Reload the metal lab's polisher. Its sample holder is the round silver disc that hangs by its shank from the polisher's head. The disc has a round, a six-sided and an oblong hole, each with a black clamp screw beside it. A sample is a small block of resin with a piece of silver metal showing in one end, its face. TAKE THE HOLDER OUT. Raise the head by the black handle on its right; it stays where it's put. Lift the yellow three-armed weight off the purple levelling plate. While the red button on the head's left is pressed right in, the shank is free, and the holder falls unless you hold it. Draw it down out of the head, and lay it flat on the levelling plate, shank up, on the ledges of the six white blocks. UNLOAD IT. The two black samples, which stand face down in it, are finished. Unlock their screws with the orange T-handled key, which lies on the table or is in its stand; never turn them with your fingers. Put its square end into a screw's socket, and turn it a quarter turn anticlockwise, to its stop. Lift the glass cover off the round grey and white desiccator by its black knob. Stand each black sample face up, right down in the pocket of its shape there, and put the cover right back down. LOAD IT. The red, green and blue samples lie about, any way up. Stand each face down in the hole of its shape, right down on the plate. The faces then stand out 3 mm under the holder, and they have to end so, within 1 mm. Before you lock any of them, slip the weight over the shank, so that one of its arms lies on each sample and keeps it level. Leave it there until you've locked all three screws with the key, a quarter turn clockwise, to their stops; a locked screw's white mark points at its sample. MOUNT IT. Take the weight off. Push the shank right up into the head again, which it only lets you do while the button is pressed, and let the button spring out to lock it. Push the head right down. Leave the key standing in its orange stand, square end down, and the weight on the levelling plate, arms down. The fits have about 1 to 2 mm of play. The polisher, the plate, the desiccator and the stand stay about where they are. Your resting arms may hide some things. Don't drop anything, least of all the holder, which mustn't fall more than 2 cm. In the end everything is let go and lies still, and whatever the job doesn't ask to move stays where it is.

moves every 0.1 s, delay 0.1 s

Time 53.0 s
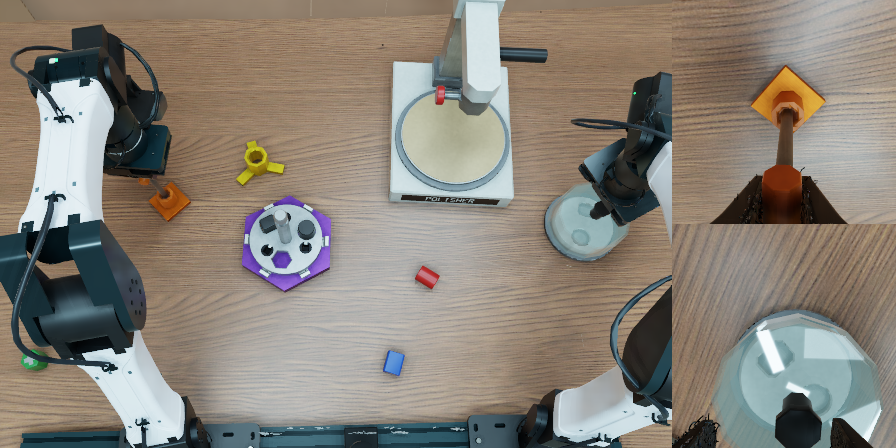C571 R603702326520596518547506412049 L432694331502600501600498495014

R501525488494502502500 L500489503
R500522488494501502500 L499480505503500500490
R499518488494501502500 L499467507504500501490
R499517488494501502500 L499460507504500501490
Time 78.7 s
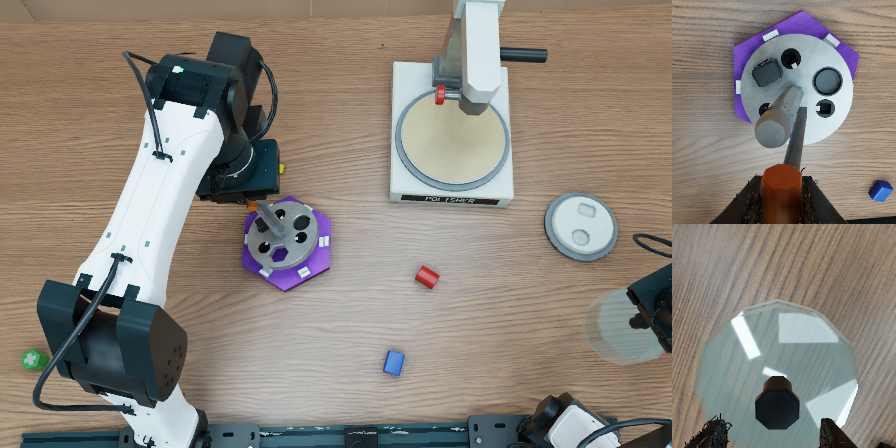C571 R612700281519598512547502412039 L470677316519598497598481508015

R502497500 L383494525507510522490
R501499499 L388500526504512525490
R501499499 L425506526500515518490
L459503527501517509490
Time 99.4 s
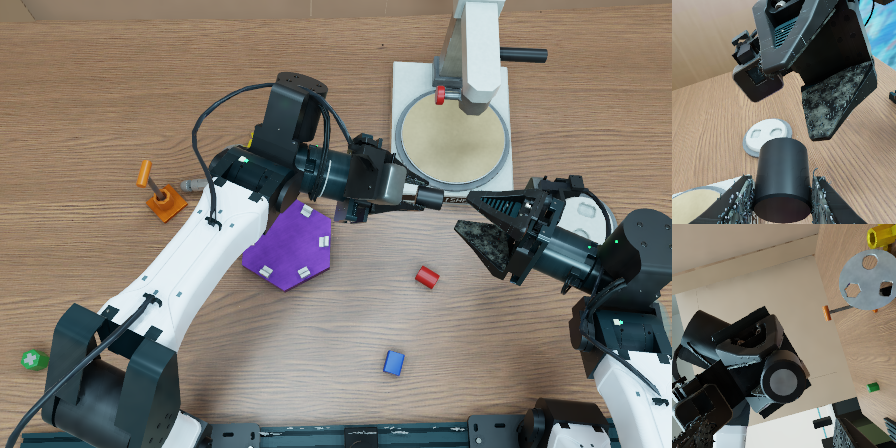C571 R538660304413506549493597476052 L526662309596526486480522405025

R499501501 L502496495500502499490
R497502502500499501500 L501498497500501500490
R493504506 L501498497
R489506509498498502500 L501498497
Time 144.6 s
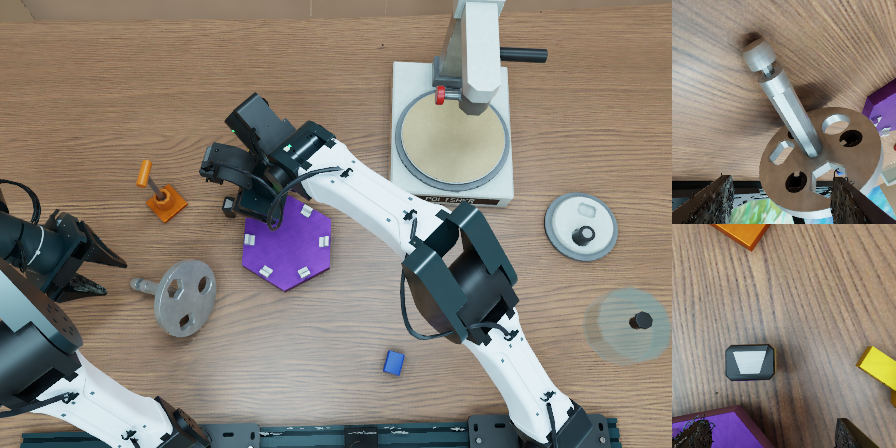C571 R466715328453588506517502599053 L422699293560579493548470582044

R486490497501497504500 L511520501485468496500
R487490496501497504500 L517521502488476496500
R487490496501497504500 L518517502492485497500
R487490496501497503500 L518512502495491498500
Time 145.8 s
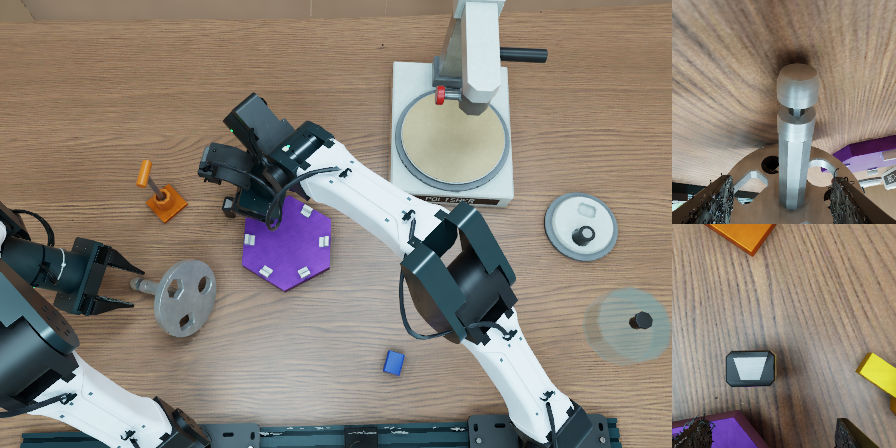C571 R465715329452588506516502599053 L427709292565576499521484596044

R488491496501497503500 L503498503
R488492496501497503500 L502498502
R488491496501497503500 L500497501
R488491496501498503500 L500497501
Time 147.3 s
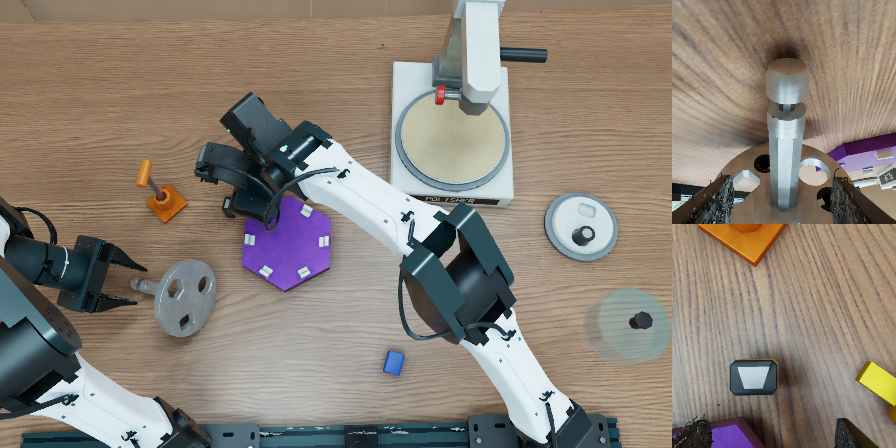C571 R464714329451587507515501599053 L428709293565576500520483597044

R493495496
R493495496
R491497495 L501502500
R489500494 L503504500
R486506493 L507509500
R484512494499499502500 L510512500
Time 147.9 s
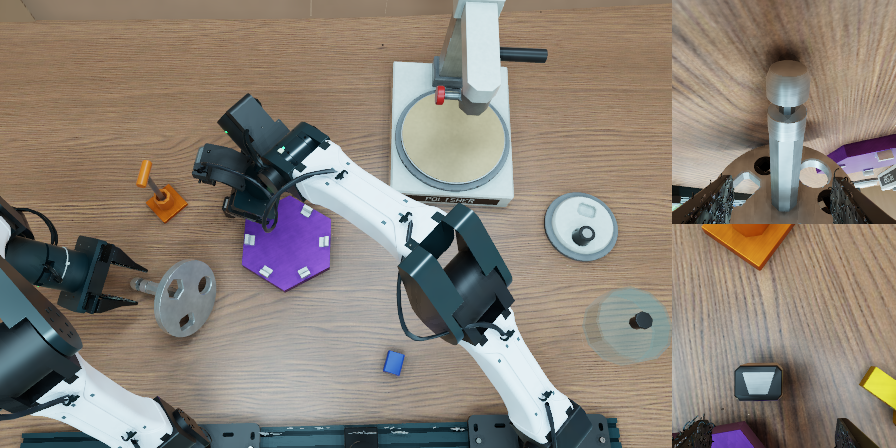C571 R463715327451587506514501599053 L428710293564577500520483596044

R483513497 L513513500
R485512499 L513512501500500498500
R486507500 L511510501
R487503501500502503500 L510509501
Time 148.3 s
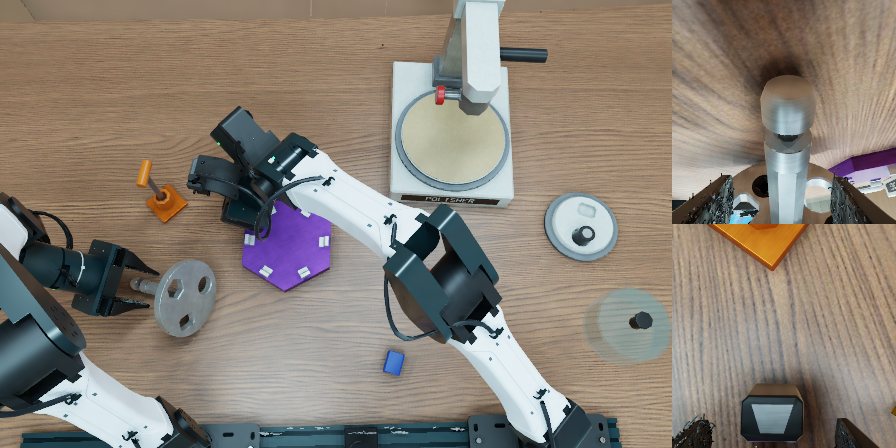C571 R460721327451587505513502599053 L432714293564577500521482596044

R489500501500502503500 L508507501
R490499500 L506505500
R492497500 L504503500
R493496500 L503503500
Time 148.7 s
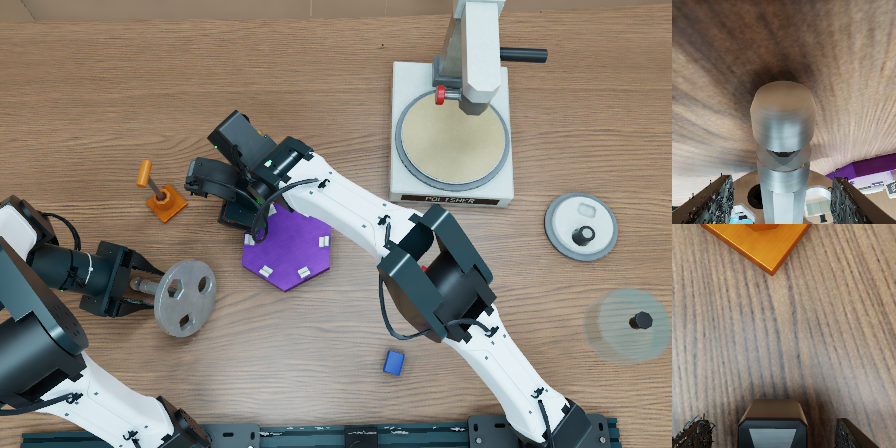C571 R458722327451587505513502599053 L433716293564576500521482596044

R493495501 L503503501
R493495501 L502502501
R493495501 L502502500
R494496500 L502502500
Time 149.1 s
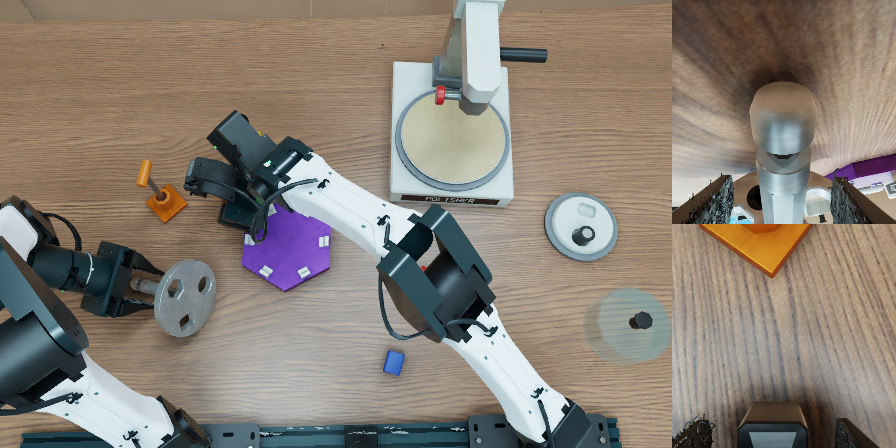C571 R458722327451587505513502599053 L433716293564576500521482596044

R494497500 L502502500
R495497500 L502502500
R495497500 L502502500
R496497500 L502502500
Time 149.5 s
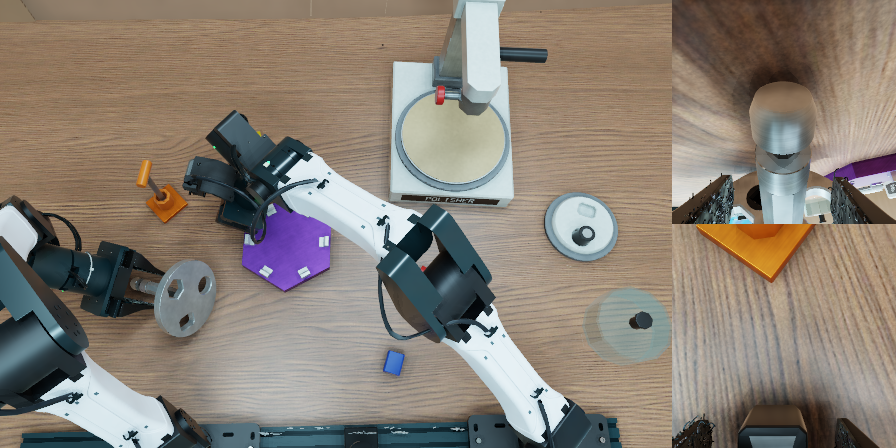C571 R458722327450587505514502599053 L433716293565576500521482596044

R496498500 L502502500
R496498500 L501502500
R496498499 L501502499
R496498499 L500502499
R496497499 L500502499
R497498500 L500502500
R496498500 L500502500
R497498500 L500502500
R496498500 L500502500
R497498500 L500502499
R496497500 L500502500
R496497500 L500502500
R496497500 L500502500
R497498500 L500502499
R497498499 L500502499
R497498499500500501460 L500502499499501500460
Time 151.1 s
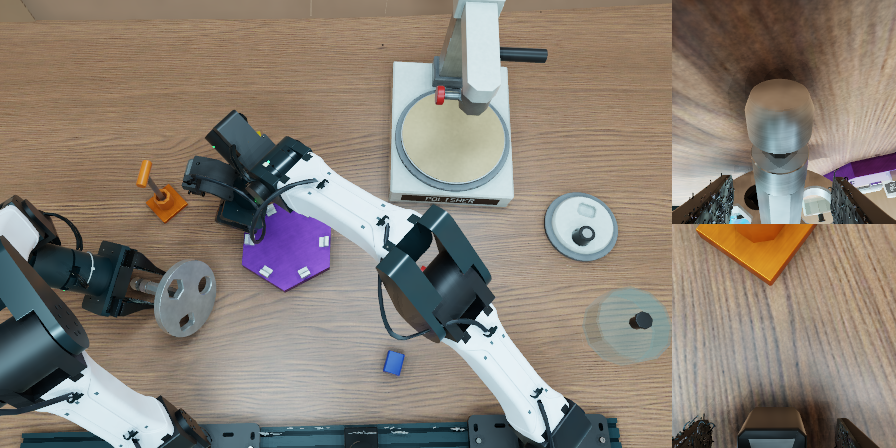C571 R457722327450586505514502599053 L434716293565576500521482596044

R497498499500500501460 L500502499499501500460
R497498499500500501467 L500502500499500500479
R497498499500500501476 L500502500499500500482
R497498499500500501476 L500502500499500500482
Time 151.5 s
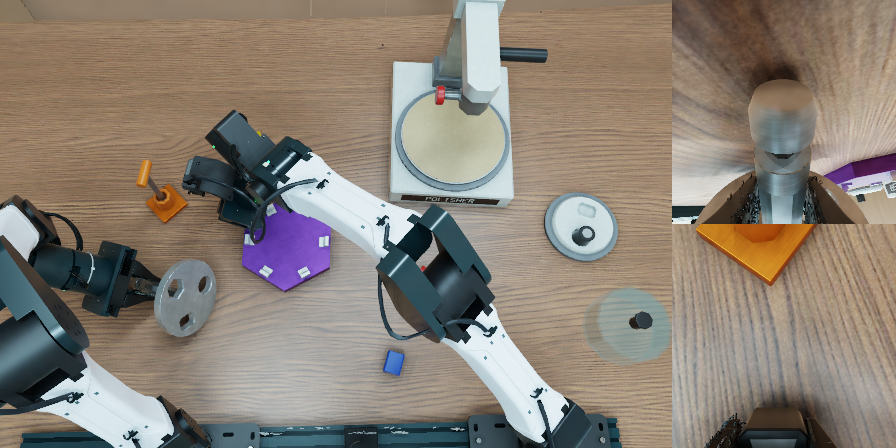C571 R457722327450586505514502599025 L434716293565576500521482596018

R497498499500500501476 L500502500499501500482
R497498500
R498499500
hold
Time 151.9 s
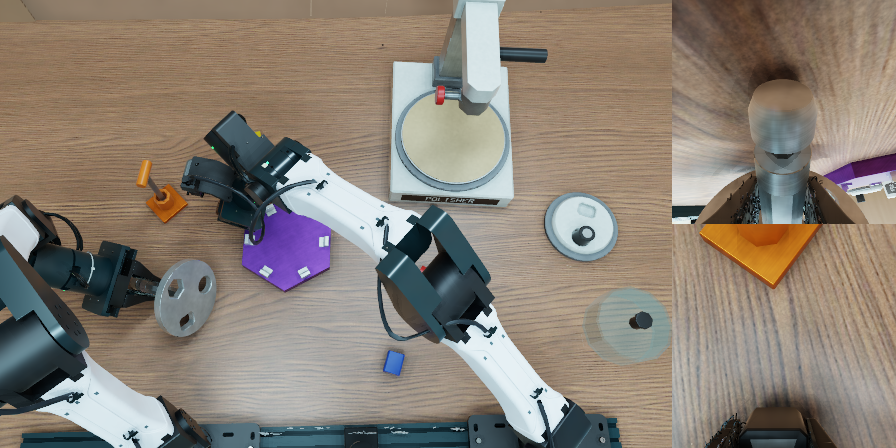C571 R457721327450586505514502599025 L434716293565576500521482596019

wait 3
R500487500
R501474501502500501490
R505465500502502501490
R510459500501504500490
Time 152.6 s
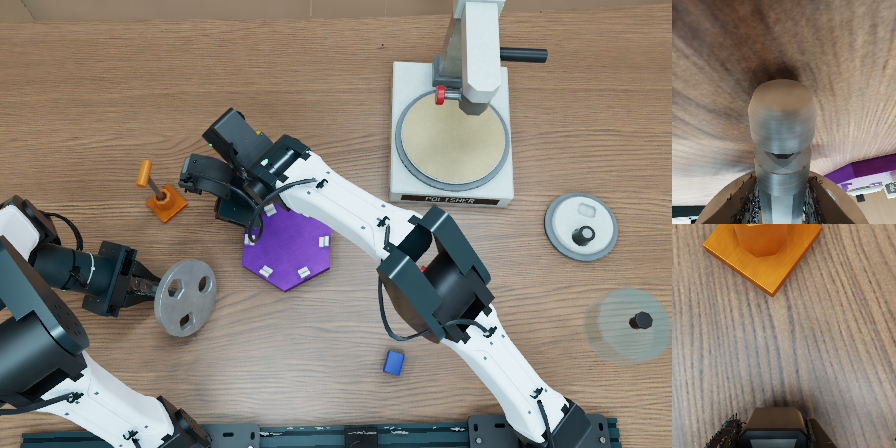C571 R457720327450586505514502599025 L434716293565576500521482596019

R526452500502513501490
R538444502504522504490
R560450501504534503490
R575464501502542501490
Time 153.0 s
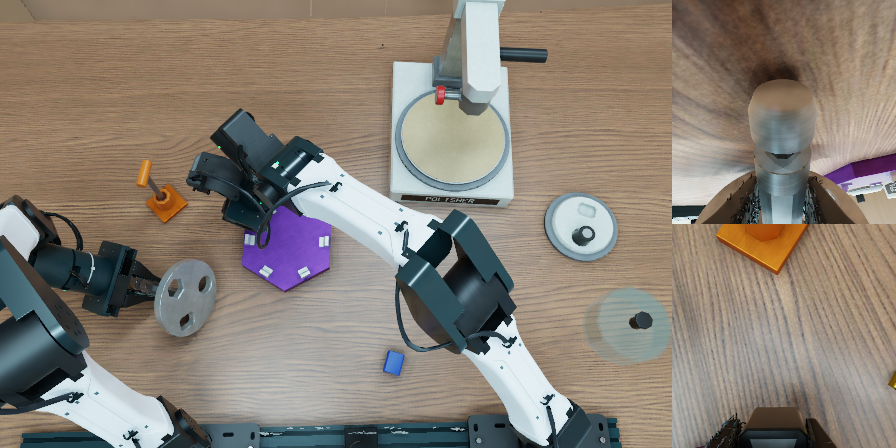C571 R464710323449585512528503596025 L434716293565576500521482596019

R589480504500547499490
R594488506500549498490
R595489506500548498490
R593486506502547499490
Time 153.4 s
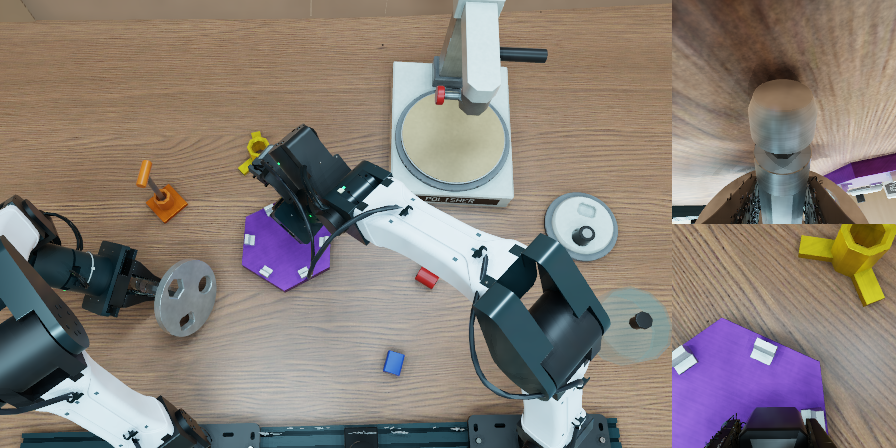C571 R490707322461587530566504575025 L434716293565576500521482596019

R592485506503545500490
R593486505503543499490
R593488505503540499490
R593490503503538498490
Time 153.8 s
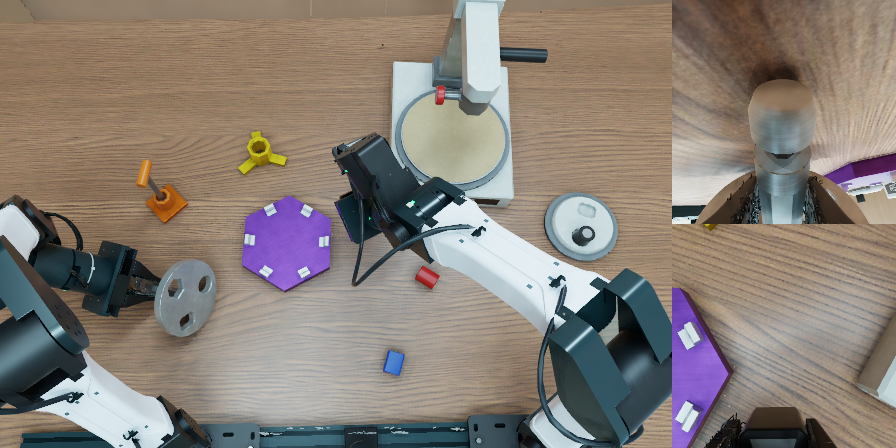C571 R516704324477587544591504541025 L434716293565576500521482596019

R594494500502535498490
R594495499502532497490
R594497498501529497490
R592498496501527497490
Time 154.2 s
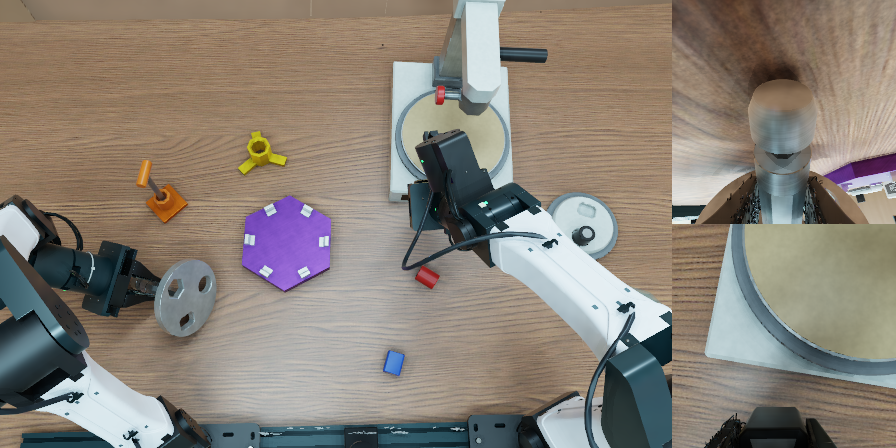C571 R544703326493586550600504507025 L434716293565576500521482596019

R590500495500523496490
R588501494500521496490
R586502495500516496490
R583503495500512497490
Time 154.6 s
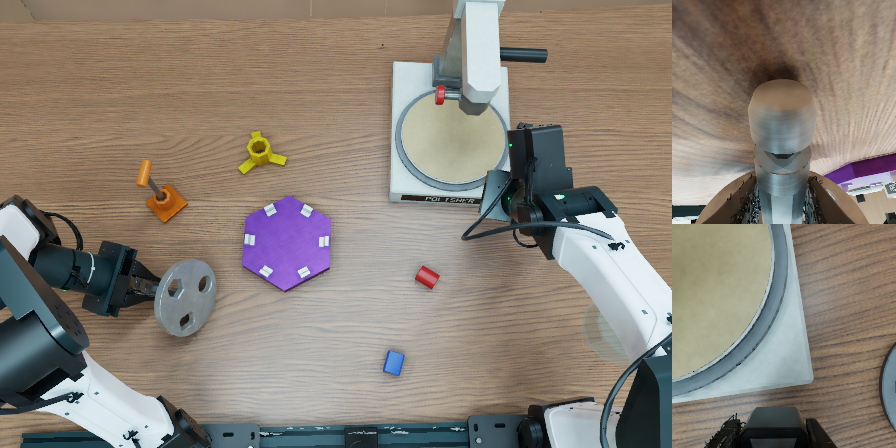C571 R573703328508586550598504478025 L434716293565576500521482596019

R577503496500507497490
R573507496499503497490
R557515497498499497490
R544519499498497497490
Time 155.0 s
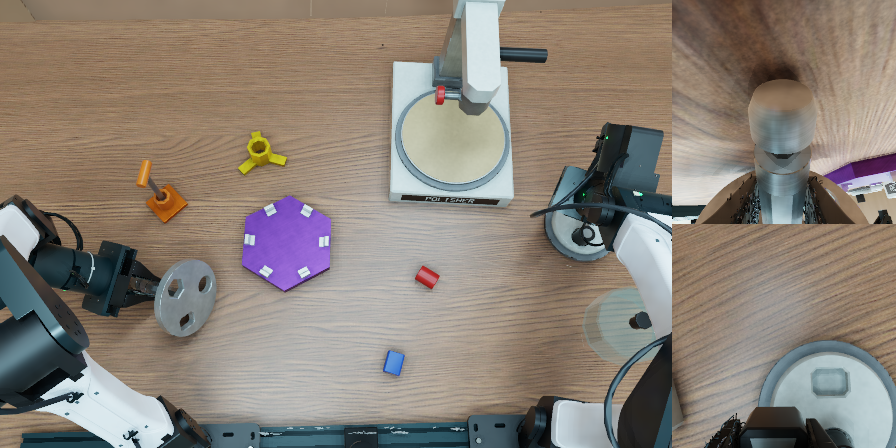C571 R599706328515586549594503466025 L434716293565576500521482596019

R524520500499496497490
R512523498499496498490
R504522494498497498490
R502523488495498499490
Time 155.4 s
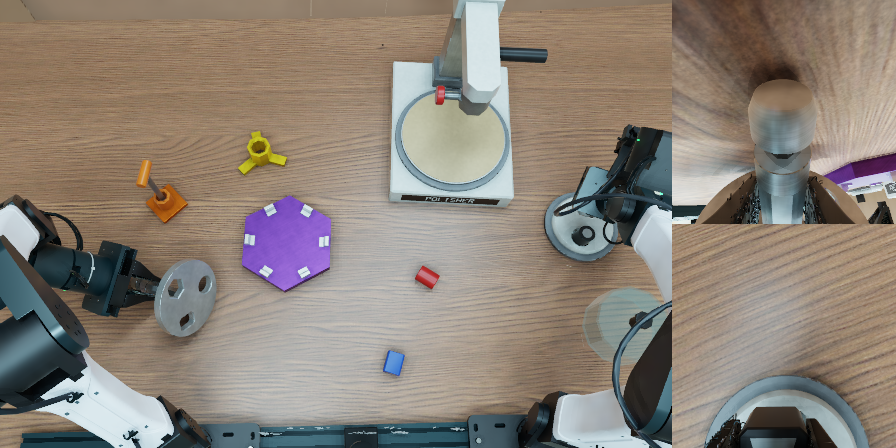C571 R604711331515584552595503468025 L434716293565576500521482596019

R503517487495499499490
R503511489497499499490
R503507489
R504507488497500499490
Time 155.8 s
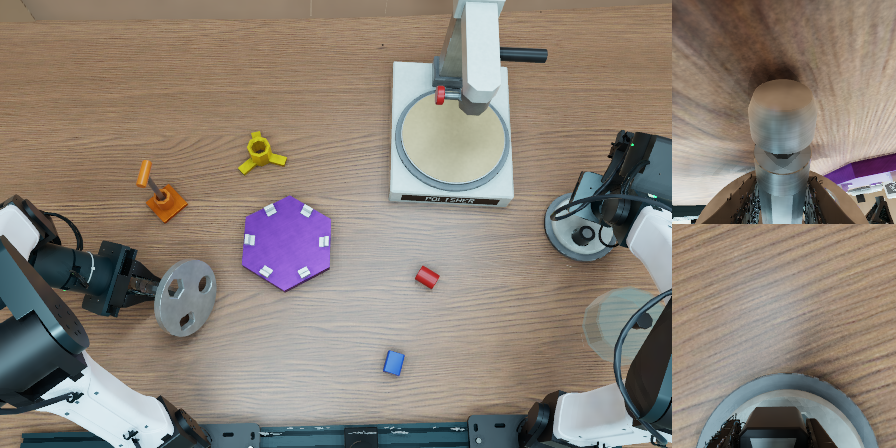C571 R604713331514585551595503469025 L434716293565576500521482596019

R504507488497500498490
R504507489497500498490
R504507489497500498490
R504506489497500498490
R504506489497500498490
R504506489497500498490
R504506489497500498490
R504506489497500498490
R503504491
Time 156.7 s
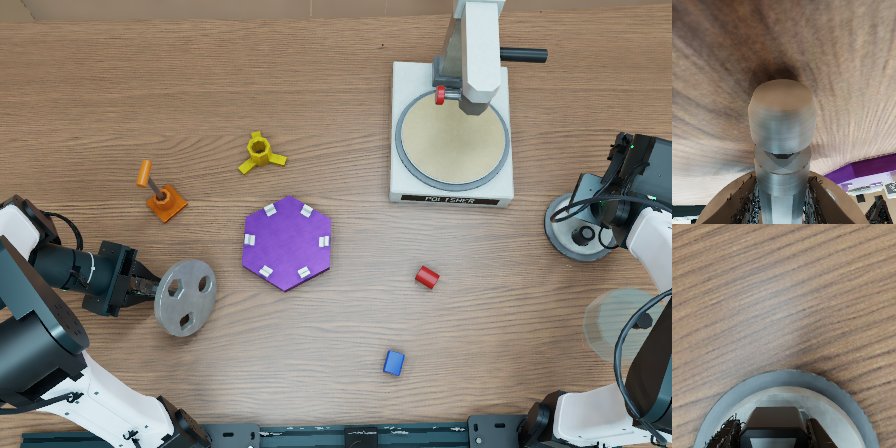C571 R604715329513586550595503469026 L434716293565576500521482596019

R503501494
R502499497
R502498498
R502498498
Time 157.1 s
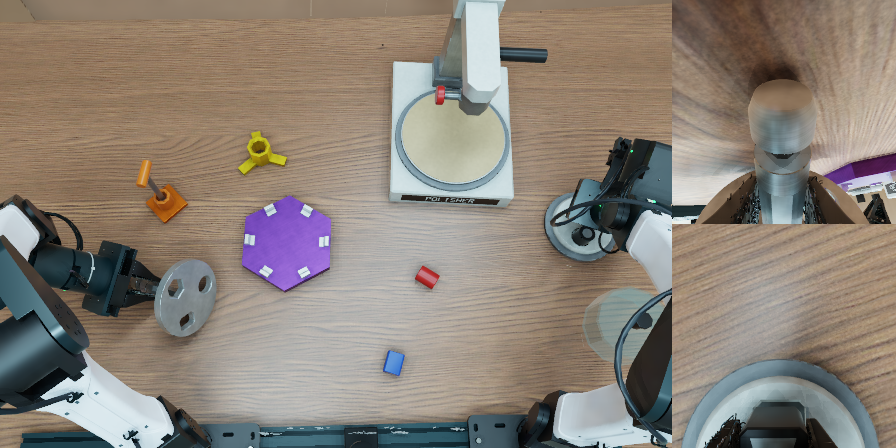C571 R604716328513586549595502470026 L434716293565576500521482596019

R502498498
R502498498
R502498498
R502498498
R502498498
R502497499
R501497500
R501497500
R501497500
R500500500
R500502499500500500490
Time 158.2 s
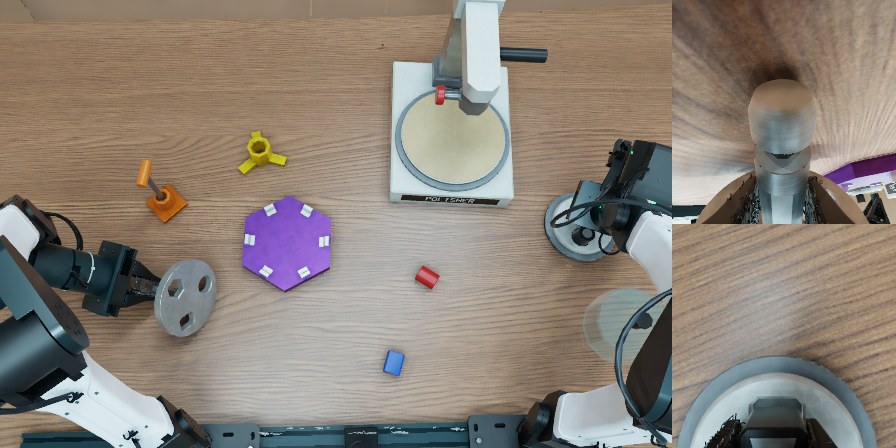C571 R604716328514587548595502470026 L434716293565576500521482596019

R500505499
R500506499499500500490
R499507499
R500509500
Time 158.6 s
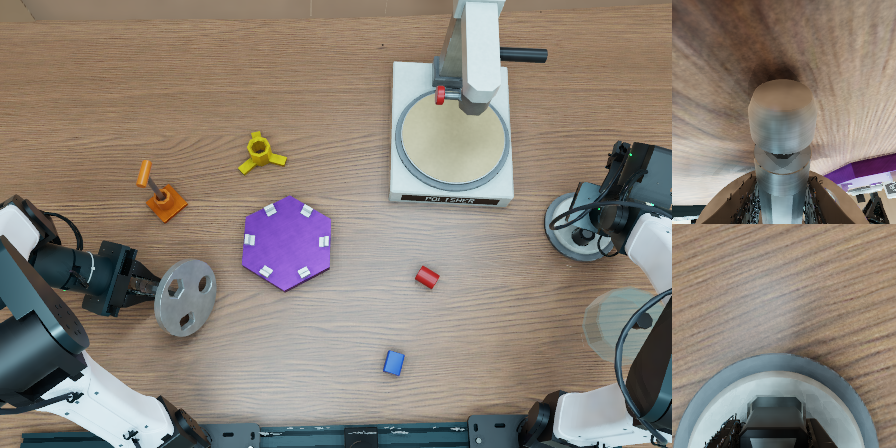C571 R604717328514586548595502470026 L434716293565576500521482596019

R500510500
R500510500
R499508499
R499506499
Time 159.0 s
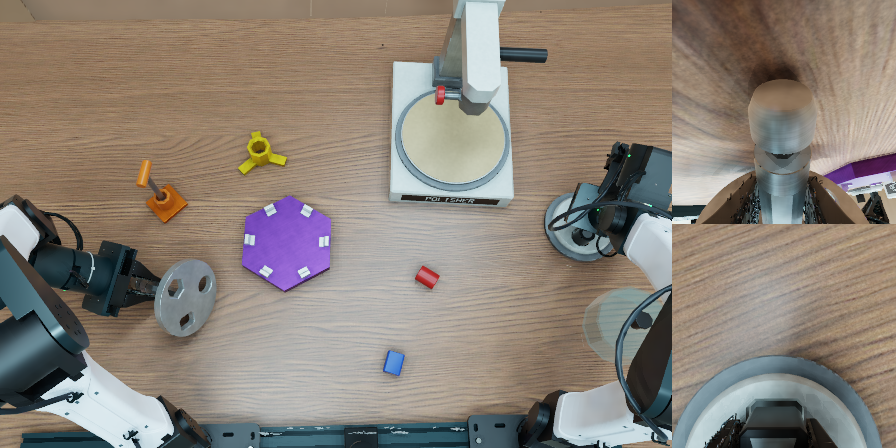C571 R604718328514586549595502470026 L434716293565576500521482596019

R499506499
R499506499
R499506499
R499506499
R499506499
R499505499
R499504499
R499502499
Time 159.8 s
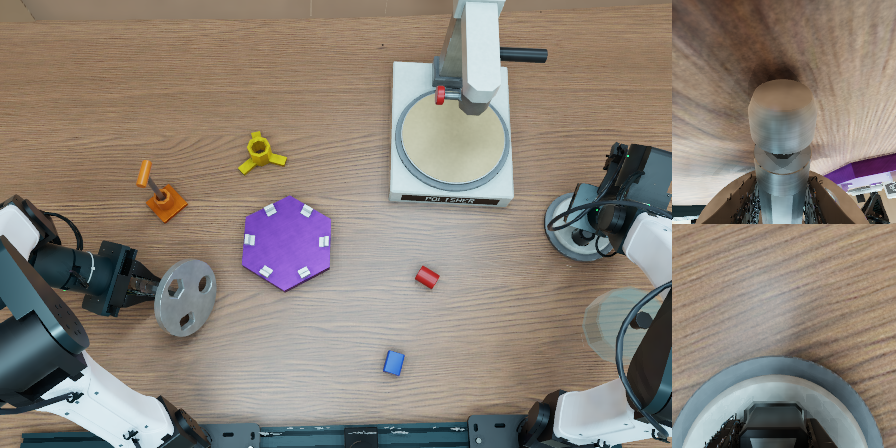C571 R604719328514587548595501470026 L434716293565576500521482596019

R500502499
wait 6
R499501499500500500517 L500488507503499499490
R499500499500500500517 L500474514507497498490
R500500499500500500515 L500465513507497499490
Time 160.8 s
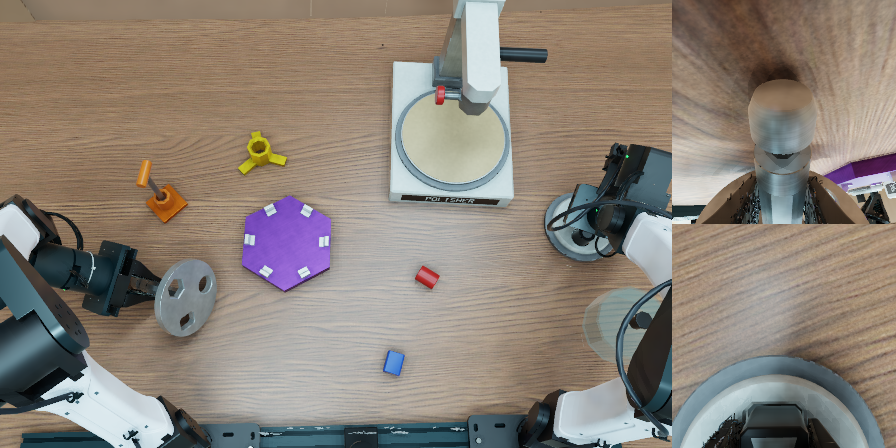C571 R604720327514587547595501470041 L434715293565576499521483596019

R501498501 L499459512507496499490
R501482504503500499500 L500455510508496500490
R502467507506500498500 L499453510509496500490
R501455502507500497500 L499470504505498501490
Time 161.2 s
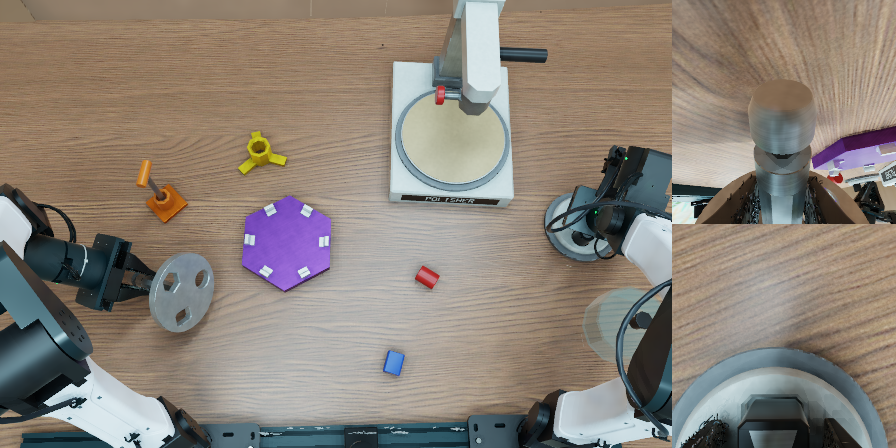C571 R604720326513588545595501470042 L434707294566575499521483596019

R500445500508500497500 L498487498501500502490
R499458498505500498500 L498492497
R498475496503500499500 L499492498
R500486499 L500491499
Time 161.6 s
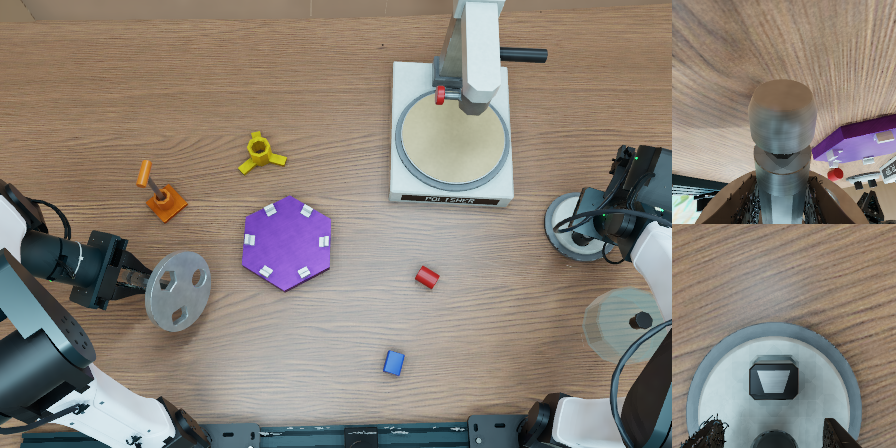C571 R603712322513588545595501469042 L433706293564577498522484596019

R501487502 L500490500
R501486503503500499500 L501490500
R500486503503500499500 L501490500
R501486504504500499500 L501490501
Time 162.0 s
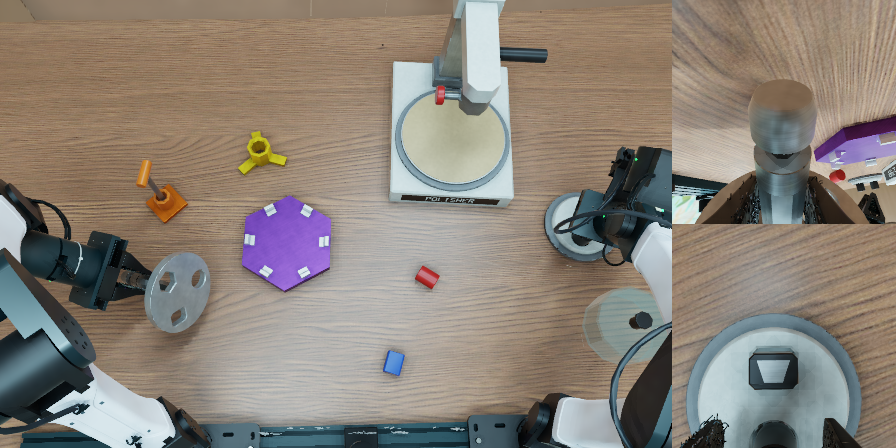C571 R602712321513589544595501469042 L433706293564577498522484596019

R502485505504500498500 L501490501
R502485505504500498500 L501490501
R502485505504500499500 L501490501
R502485505504500499500 L501490501
R501485506505500499500 L501490501
R501485506505500499500 L500491502
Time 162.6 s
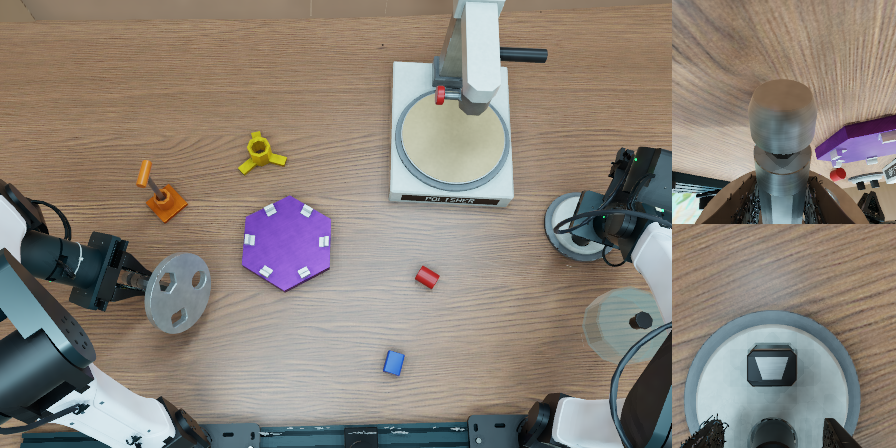C571 R602712321513589543595501469042 L434705292565576497522485596019

R501485505504500499500 L499493503503499500490
R501485505504500499500 L499493503
R501485506505500499500 L499494503
R501485506505500499500 L499494503503499500490
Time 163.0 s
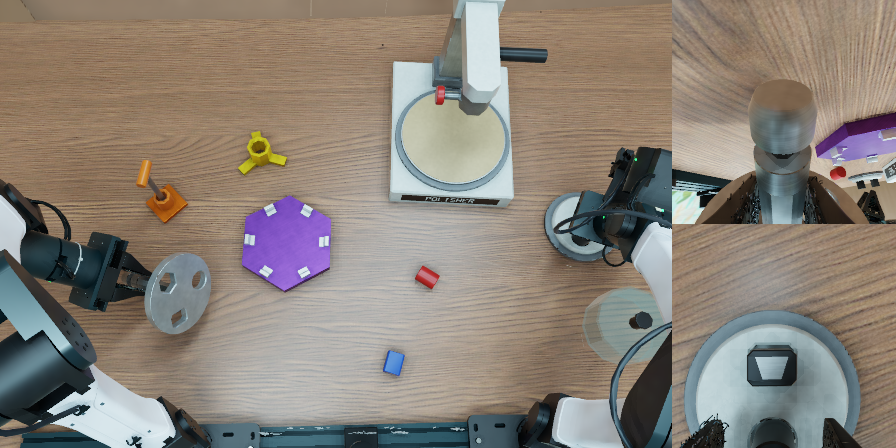C571 R602712321513589543595501469042 L434705292565576497522485596019

R501485506504500499500 L499494503503499500490
R501485506505500499500 L499494503503499500490
R502485506505500499500 L499494503503499500490
R501485505504500499500 L499494503503499500490
R501485506505500499500 L499494503503499500490
R501485506505500499500 L499495504
R501485506505500499500 L499497503
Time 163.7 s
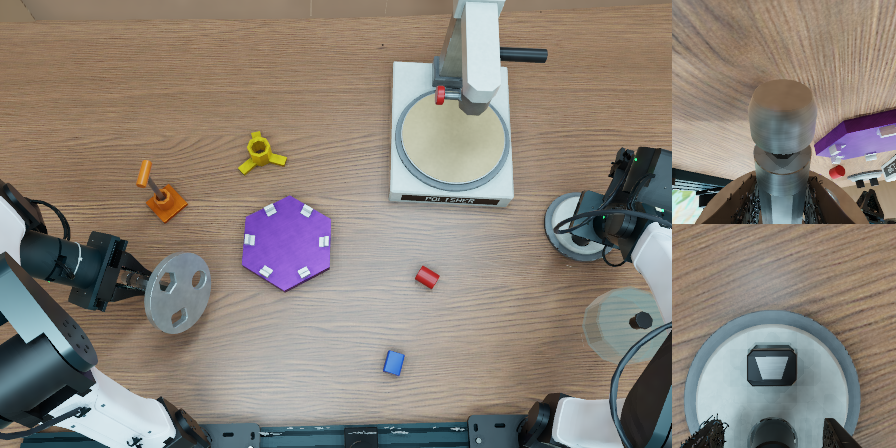C571 R602712321513589543595501469042 L434704292565576498522484596019

R501485506504500499500 L499498503
R501485506504500499500 L499498502
R501485506505500499500 L499498502
R501484499503504500508 L503489504502498498490
R501484491501508501508 L506480507504496495490
R502477475498519504500 L508474508507498499490
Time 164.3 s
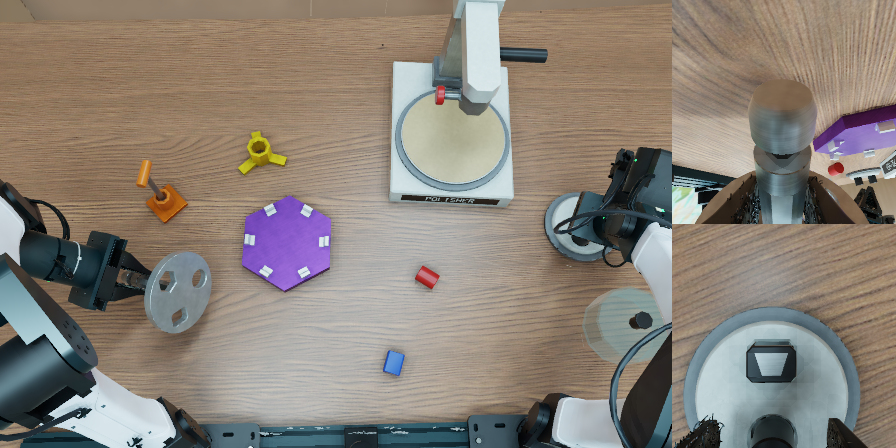C571 R602712319513590541595501468049 L435702292566575499521484596019

R503471464496528506500 L509472508511501503490
R507460455497537506500 L511476507516505509490
R512451454499543505500 L515479507519508513490
R520447453502544503500 L518486506522510515490
